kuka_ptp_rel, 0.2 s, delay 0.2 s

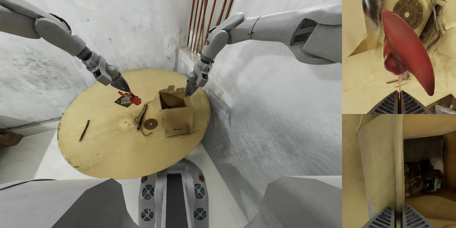R joints 54 -33 -113 -66 -9 60 49, 576 -98 167, 6 24 -97, -6 97 24, 7. L joints -89 64 150 -90 8 -48 -36, 552 287 230, 28 -33 -90, -32 85 -41, 1. Base. Head 0 50. Camera 44 25 598, 64 -1 -77, -1 -100 1

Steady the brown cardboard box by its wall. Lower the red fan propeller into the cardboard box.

R: GRIP(0.0)
L: PTP_REL {A1 0.01, A2 -6.75, A3 -2.56, A4 -3.53, A5 -7.08, A6 7.98, A7 -3.10}
L: GRIP(0.0)
